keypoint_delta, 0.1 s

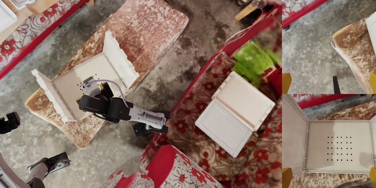R -44 900 154, -38 78 49, 81 2 58, 94. L -412 937 35, -15 88 45, 94 -1 34, 94. Camera 1249, 19 97 17, 98 -20 0

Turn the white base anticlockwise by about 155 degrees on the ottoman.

R477497486491487513494492508
